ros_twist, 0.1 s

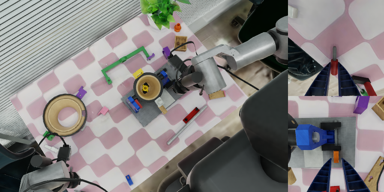R 326 -97 63, 26 5 -96, 7 -100 -3, 23. L 286 469 19, -3 3 -100, -60 -80 0, 15. Camera 153 208 1120, 20 -15 -97, -59 -81 0

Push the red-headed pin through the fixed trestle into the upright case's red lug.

right_twist: {linear: {x: 0.004, y: 0.001, z: 0.082}, angular: {x: 0.33, y: -0.03, z: 0.01}}
right_gripper: {position: 0.036}
left_twist: {linear: {x: 0.001, y: -0.001, z: 0.037}, angular: {x: 0.00, y: 0.00, z: 0.00}}
left_gripper: {position: 0.000}
